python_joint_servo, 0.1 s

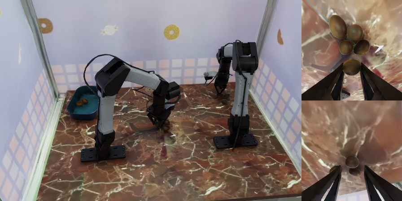R joints -6 114 82 -59 1 -67, 361 -352 49, -1 -1 -100, 87 -49 -1, 53. L joints -65 99 64 -55 0 -21, 125 44 51, 0 1 -100, -70 -71 -1, 39. Camera -772 191 944, 77 -10 -63, -12 -99 0
right.servo_j([-0.108, 1.982, 1.433, -1.031, 0.010, -1.168])
right.gripper.move(0.053)
left.servo_j([-1.138, 1.728, 1.112, -0.964, -0.007, -0.360])
left.gripper.move(0.039)

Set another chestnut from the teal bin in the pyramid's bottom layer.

right.servo_j([-0.123, 2.002, 1.403, -0.996, 0.002, -1.177])
left.servo_j([-1.152, 1.751, 1.080, -0.918, -0.006, -0.382])
left.gripper.move(0.034)
